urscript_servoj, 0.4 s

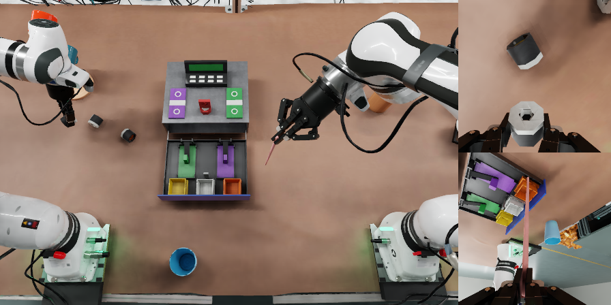R joints 4 -27 34 -143 70 104 61, 200 -93 344, -42 64 -64, -83 -56 -3, 7. L joints -10 9 13 -140 15 127 48, 385 593 94, -35 20 -91, -80 -57 19, 40. Camera -99 22 1033, 36 1 -93, 0 -100 -1
servoj([0.0715, -0.4675, 0.5927, -2.5002, 1.2156, 1.8203, 1.0618]) # right
rq_move(235) # right
servoj([-0.1786, 0.1537, 0.2195, -2.4366, 0.2605, 2.2206, 0.8331]) # left
rq_move(142) # left

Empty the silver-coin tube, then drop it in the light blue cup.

servoj([0.0939, -0.3054, 0.7273, -2.3234, 1.2197, 1.9386, 1.1847]) # right
rq_move(255) # right
servoj([-0.1892, 0.1115, 0.1380, -2.3867, 0.0547, 2.1292, 1.1124]) # left
rq_move(254) # left
